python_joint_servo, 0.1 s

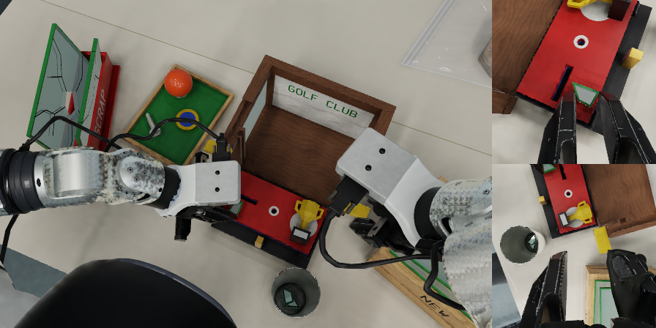R joints -106 -69 64 -12 55 70 59, 275 -85 191, 9 41 -91, 98 -22 0, 32. L joints -49 70 -43 -33 -61 49 -11, 248 67 53, 30 -60 -74, -90 -45 -1, 18. Camera 99 -34 681, 32 17 -93, 46 -89 0
right.servo_j([-1.854, -1.197, 1.115, -0.204, 0.961, 1.216, 1.026])
right.gripper.move(0.032)
left.servo_j([-0.848, 1.230, -0.751, -0.577, -1.068, 0.849, -0.191])
left.gripper.move(0.018)

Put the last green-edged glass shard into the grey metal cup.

left.servo_j([-0.932, 1.246, -0.713, -0.618, -1.163, 0.924, -0.214])
left.gripper.move(0.012)
